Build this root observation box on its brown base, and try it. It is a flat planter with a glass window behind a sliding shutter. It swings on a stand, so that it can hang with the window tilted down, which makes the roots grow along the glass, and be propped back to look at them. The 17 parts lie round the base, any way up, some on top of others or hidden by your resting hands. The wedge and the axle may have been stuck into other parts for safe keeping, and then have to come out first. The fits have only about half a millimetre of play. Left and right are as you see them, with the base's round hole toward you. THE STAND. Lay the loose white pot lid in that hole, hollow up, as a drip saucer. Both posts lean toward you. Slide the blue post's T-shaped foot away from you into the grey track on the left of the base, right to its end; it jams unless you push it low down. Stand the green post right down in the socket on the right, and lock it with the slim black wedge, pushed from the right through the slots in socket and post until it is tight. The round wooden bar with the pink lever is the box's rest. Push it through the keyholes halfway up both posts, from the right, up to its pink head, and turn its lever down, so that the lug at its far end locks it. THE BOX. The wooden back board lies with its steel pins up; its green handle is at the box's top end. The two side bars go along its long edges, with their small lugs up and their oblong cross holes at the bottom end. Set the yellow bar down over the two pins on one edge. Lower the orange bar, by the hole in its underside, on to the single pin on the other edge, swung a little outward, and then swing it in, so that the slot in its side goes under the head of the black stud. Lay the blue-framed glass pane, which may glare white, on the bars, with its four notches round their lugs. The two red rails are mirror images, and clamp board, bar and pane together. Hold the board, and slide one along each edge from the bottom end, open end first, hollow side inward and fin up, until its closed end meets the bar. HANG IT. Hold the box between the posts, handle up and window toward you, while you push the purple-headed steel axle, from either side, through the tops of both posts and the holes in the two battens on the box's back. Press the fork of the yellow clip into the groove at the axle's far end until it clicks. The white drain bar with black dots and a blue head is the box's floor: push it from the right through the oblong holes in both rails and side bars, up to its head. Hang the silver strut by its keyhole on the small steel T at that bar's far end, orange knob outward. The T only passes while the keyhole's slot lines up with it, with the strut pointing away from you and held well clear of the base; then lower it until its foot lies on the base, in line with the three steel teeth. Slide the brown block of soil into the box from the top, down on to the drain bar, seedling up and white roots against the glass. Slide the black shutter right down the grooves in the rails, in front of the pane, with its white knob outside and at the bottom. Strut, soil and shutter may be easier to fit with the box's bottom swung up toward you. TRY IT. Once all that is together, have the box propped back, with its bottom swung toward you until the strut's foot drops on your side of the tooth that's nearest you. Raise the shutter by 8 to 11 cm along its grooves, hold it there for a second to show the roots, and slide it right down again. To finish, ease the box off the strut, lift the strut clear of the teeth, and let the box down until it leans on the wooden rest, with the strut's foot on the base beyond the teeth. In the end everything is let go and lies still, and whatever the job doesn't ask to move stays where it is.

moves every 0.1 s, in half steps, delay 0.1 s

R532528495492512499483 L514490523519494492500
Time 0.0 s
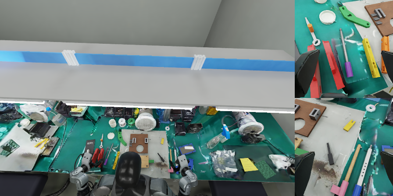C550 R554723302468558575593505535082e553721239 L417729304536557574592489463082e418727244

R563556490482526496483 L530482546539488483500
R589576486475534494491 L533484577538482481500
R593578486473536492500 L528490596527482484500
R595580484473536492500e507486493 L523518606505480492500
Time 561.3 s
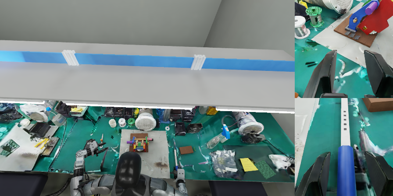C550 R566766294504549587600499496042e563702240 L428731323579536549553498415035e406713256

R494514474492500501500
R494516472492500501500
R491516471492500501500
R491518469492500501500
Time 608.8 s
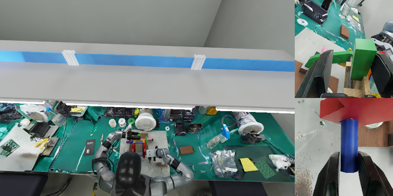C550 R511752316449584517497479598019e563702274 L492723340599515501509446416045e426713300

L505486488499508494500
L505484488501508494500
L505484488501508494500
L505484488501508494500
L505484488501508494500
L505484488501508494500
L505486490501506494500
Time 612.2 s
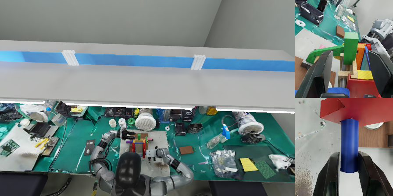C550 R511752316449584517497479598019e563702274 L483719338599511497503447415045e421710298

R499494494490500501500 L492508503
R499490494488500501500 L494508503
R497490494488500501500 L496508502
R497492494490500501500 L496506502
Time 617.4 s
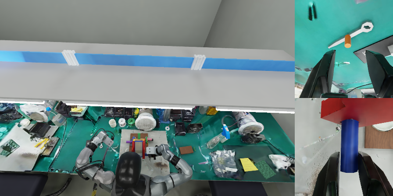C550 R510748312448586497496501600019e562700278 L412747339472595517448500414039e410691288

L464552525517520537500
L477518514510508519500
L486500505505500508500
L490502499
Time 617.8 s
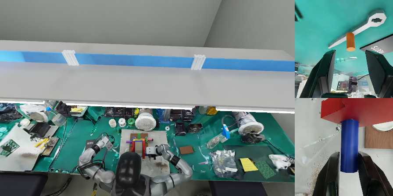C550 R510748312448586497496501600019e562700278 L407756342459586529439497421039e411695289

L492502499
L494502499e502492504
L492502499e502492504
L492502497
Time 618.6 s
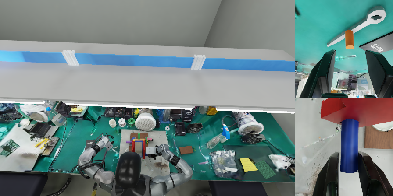C550 R510748312448586497496501600019e562700278 L407755342457585529439497421039e411694290

L496502498
L494502499
L494502499
L490510503
L488516505
L484520505
L482520502
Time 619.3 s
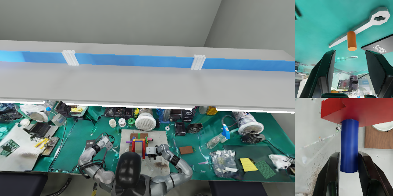C550 R510748312448586497496501600019e562700278 L407757343458585530439497421039e412694291

L484518501
L486518501
L486516501
L486516499
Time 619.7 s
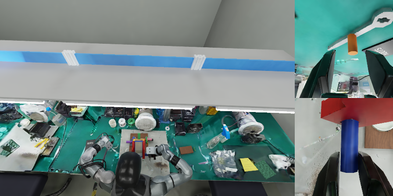C550 R510748312448586497496501600019e562700278 L405759344458586530439497421039e412696292

L486514499
L488514499
L488512499
L488512497
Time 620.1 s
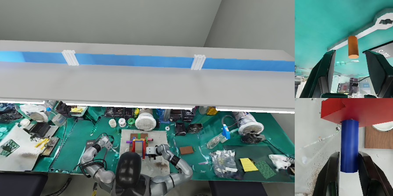C550 R510748312448586497496501600019e562700278 L404761344458586530439497421039e413696292

L488510497
L488510497
L490510499
L490512497
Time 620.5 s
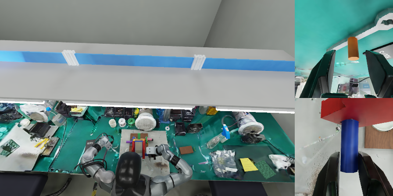C550 R510748312448586497496501600019e562700278 L404762345458586530439497421039e413697293

L488512497
L486512497
L488512499
L488512499
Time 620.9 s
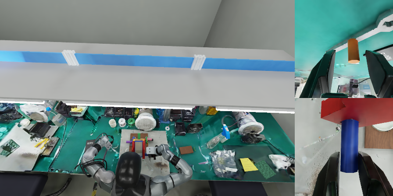C550 R510748312448586497496501600019e562700278 L403763345458586530439497421039e414698293

L488510497
L488508497
L490506495
L492506495
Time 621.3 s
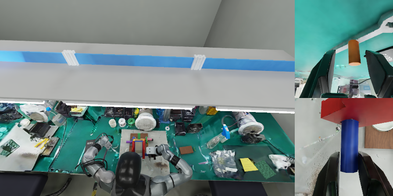C550 R510748312448586497496501600019e562700278 L403764346458586530439497421039e414698294

L492506495
L492506495
L492504495
L492504495
L492504495
L492504495
L492504495
L492504495
L492504495
L492504495
L492504497
L494502499
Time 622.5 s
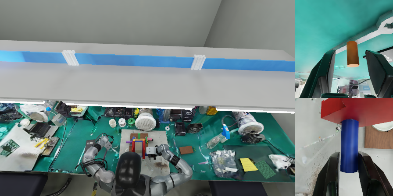C550 R510748312448586497496501600019e562700278 L402764345457586529439497421039e414699294

hold
hold
hold
L500502498500500500461
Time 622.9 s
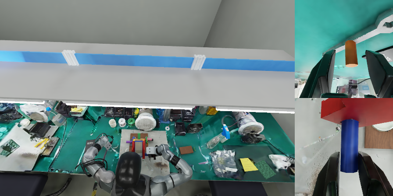C550 R510748312448586497496501600019e562700278 L402765345457585529439496420039e414699294

L500500498500500500461
L502500500500500500476
L500500498500500500486
L500500500500500500487
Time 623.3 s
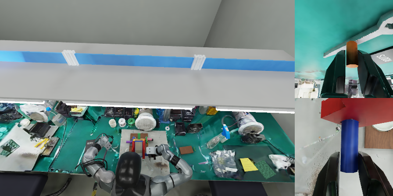C550 R510748312448586497496501600019e562700278 L402765345457585529440497420014e414699293

L502500500500502500487
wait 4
L500480498
L500460498
L502444502
L502440504
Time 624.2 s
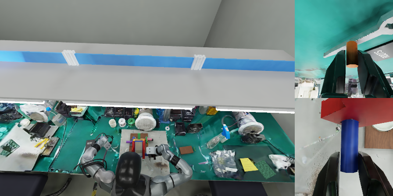C550 R510748312448586497496501600019e562700278 L401762344457586529439496421014e413697292

L521442506504506478490
L539444505506510457490
L560454503509516441490
L573460506511518437490
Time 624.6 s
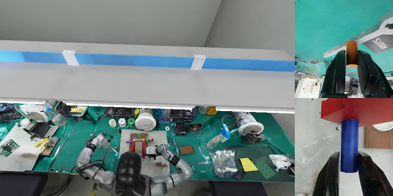C550 R510748312448586497496501600019e562700278 L402752344466589530438503422014e410691288

L581470503511520437490
L587476502511520437490
L592486498511520439490
L596496492509518439490
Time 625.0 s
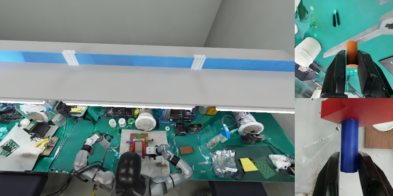C550 R510748312448586497496501600019e562700278 L415748344503593536436529429014e409689284

L599502483507518437490
L603504479505518437490
L602504469500514436490
L597504463496512436490
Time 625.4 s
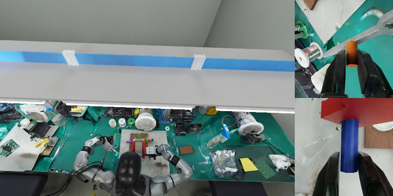C550 R510748312448586497496501600019e562700278 L433750339544583535445556438014e408692284

L587498458492504436490
L581492457488500437490
L567484458485492439490
L561478461482488437490
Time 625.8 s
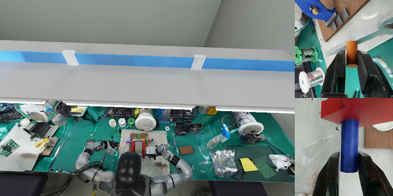C550 R510748312448586497496501600019e562700278 L447751331571564530466568435014e408695284

L551474465481482439490
L546474470479478442490
L529478483487484461490
L516486495494492480490
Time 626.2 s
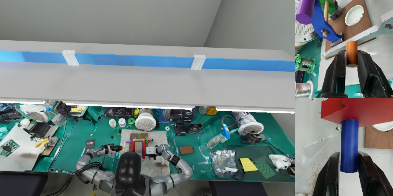C550 R510748312448586497496501600019e562700278 L455749324585542531495566425014e408699283

L504492502499496494490
L502496502
L502496502
L500498504
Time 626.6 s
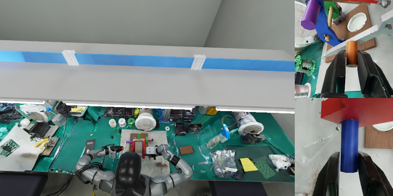C550 R510748312448586497496501600019e562700278 L456748324587538532499565424014e408699282

L500498504
L498498504
L498498504
L500496504
L500496502
L500498504
L498498504
L502496504
L506496501
L506496501
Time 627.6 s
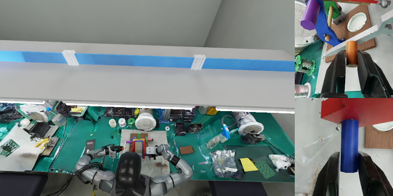C550 R510748312448586497496501600019e562700278 L457748324587538532500565424014e407699282

L506494503
L506494503
L506494503
L506494503
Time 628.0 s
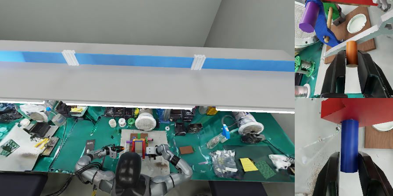C550 R510748312448586497496501600019e562700278 L458748323587538532500564424014e407699282

L506494503502496498490
L508494503
L508496501
L508496501
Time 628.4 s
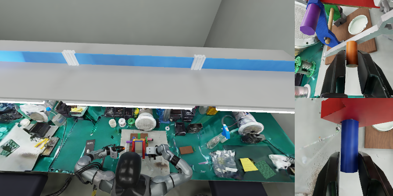C550 R510748312448586497496501600019e562700278 L459747323587538533501565424014e407698282

L506496501
L504494504
L502494504
L500494504
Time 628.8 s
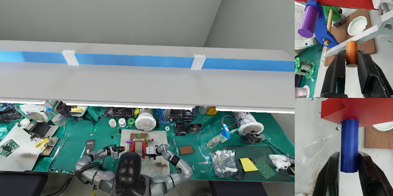C550 R510748312448586497496501600019e562700278 L460747323586538533501564424014e407698282

L500496504
L500496504
L500496504
L500496504
L502496504
L502496502
L502496502
L502496502
hold
hold
hold
L502496502
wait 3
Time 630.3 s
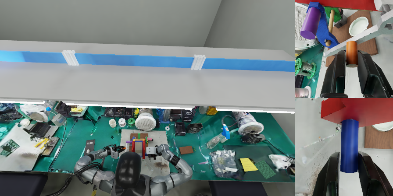C550 R510748312448586497496501600019e562700278 L460747323587537534502565424014e407698282

hold
hold
L502500502
hold
L504500500
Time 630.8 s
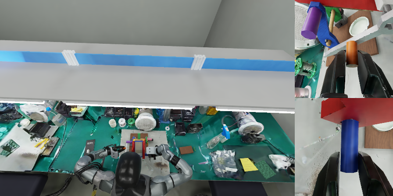C550 R510748312448586497496501600019e562700278 L460747324586537534502565424014e407698282

L506500499
L506500499
L506500499
L506500499
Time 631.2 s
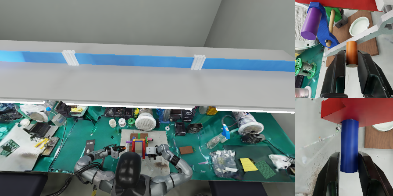C550 R510748312448586497496501600019e562700278 L461747324586537534502565424014e407698282

L506500499
L506500499
L506500499
L506500501
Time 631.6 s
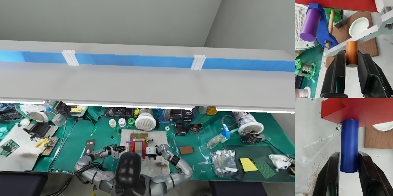C550 R510748312448586497496501600019e562700278 L461747324586538534502565424014e407698282

L506500501
L508500499
L508498499
L508498499
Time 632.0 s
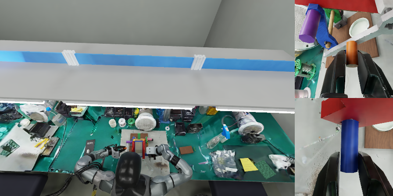C550 R510748312448586498496501600019e562700278 L462747324586538534502565424014e407698282

L506500499
L506500501
L506500501
L504500500
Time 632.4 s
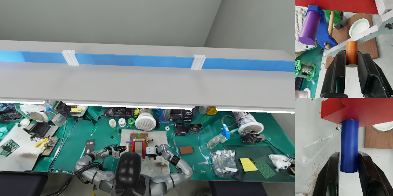C550 R510748312448586498496501600019e562700278 L462747324586538534502565424014e407698282

hold
hold
L506498499
L508498499
L510498499
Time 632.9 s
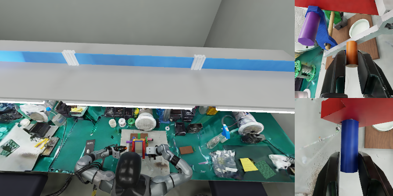C550 R510748312448586498496501600019e562700278 L463747324586537534502565424014e407698282

L510498501
L508498501
L508498501
L510498499
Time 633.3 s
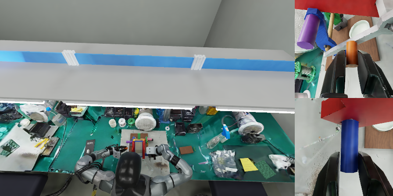C550 R510748312448586498496501600019e562700278 L464747324586538534502565424014e407698283

L512498499
L512498501
L508498501
L506498499
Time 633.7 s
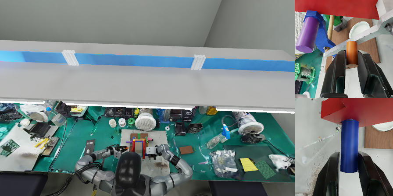C550 R510748312448586498496501600019e562700278 L465747324586538534502565424014e408698283

L506498499
L506498499
L506496499
L506496499
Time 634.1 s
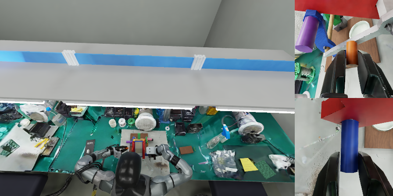C550 R510748312448586498497501600019e562700278 L465747324586538534502565424014e408698283

L506496499
L506496499
L506496499
L506496499
L504496500
L504496500
L504496500
L504496500
R500500498 L502504498488500501490
L502510498474502502490
L502508498476500500490
R500498498498500500500 L500510498474500498490
L500512496472500498490
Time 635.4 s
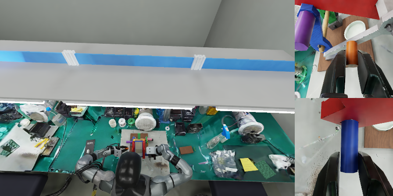C550 R510747312448586498497500600019e562700278 L466748324586543529500556417014e408698284

L500510498478500500490
L500510498478498500490
L500510496476500500490
L500510496474500498490
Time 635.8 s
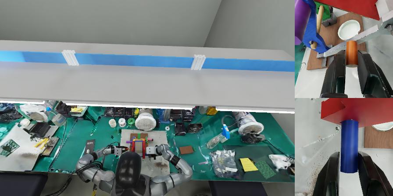C550 R510747312448586498496501600019e562700278 L466750323585547523500543410014e409698285

R500498498496500500500 L500510496476500498490
L498508496480498498490
L498508496480498500490
L498508496482500500490
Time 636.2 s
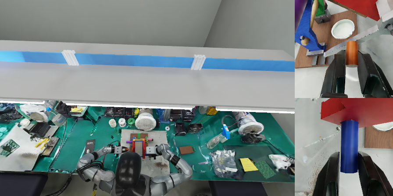C550 R510747312448586497496502600019e562700278 L466751322586548516501530405014e409699286

L498506498486500501490
L498506498486500501490
L498508498484500501490
L498508496482500500490
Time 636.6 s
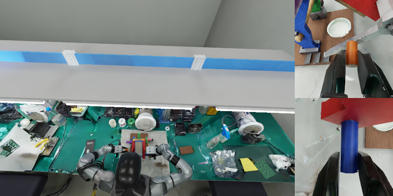C550 R510747312448585496496502600019e562700278 L466752321586550512501522402014e409699286

L498508498486500499490
L498506496486500501490
L498506496484500501490
L498508496482500502490
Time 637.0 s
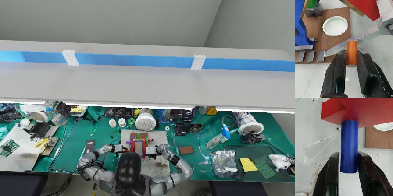C550 R510747312448585496496502600019e562700278 L466753321586550507501513401014e410700287

L498508496482500500490
L498504498490500501490
hold
hold
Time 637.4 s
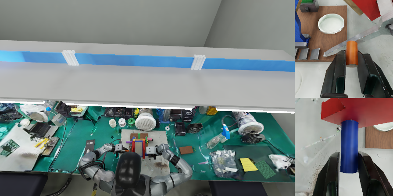C550 R510747312448585496496502600019e562700278 L466754320586551502501503400014e411700288

hold
hold
R502502500 L498500500500500500525
R504504502500502498500 L500498500500500500525
R504506504504502498500 L498500500500500500519
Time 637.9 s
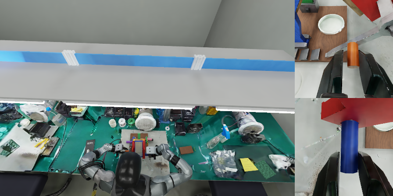C550 R510747312448585496496502600019e562700278 L466754320586551502500503400026e411700288

R504508504506502497500
R504508504508502497500 L496504500
R505508506510500497500 L496504498
R505508506510500499500 L494506499
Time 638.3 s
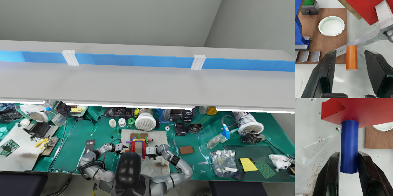C550 R510748312448586498497500600019e562701278 L466753320587550502500503400037e411700288

R505508506510500499500 L496504498
R505508506510502499500 L494506501
R505508508510502497500 L494506501
R505506508510500497500 L494506501
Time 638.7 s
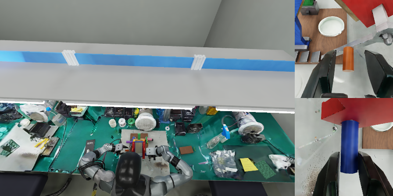C550 R510749313448585503497495600019e562701277 L467753320587550502500503400037e411700288

R506504505508500497500 L494504499
R504504504 L496504498
R504502504 L494506501
R506502503 L494506501
